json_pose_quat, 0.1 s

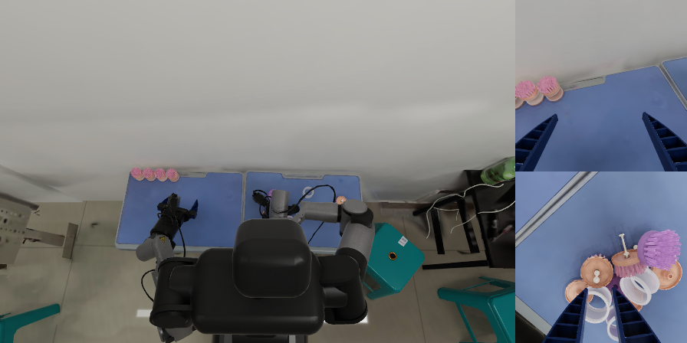R 299 -59 87, 17 9 -98, 74 -66 7, 28. L 342 323 183, 80 -19 -56, -24 -97 -1, 102. Camera 19 -4 1364, 36 0 -93, -1 -100 -1
{"right": {"position": [0.299, -0.059, 0.087], "rotation": [0.007, -0.907, -0.410, -0.098], "gripper": 0.028}, "left": {"position": [0.342, 0.323, 0.183], "rotation": [0.052, 0.877, -0.109, 0.465], "gripper": 0.102}}

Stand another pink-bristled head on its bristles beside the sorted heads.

{"right": {"position": [0.301, -0.055, 0.087], "rotation": [0.004, -0.905, -0.413, -0.100]}}
